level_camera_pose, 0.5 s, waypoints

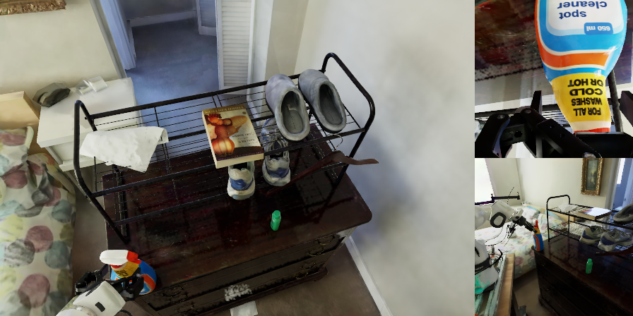R -293 819 234, 7 69 72, -100 0 10, 82. Camera 997, 1 81 59, 100 -1 0
R427705308507569572400500510082

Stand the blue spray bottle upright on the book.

R425703311505567574400500508082
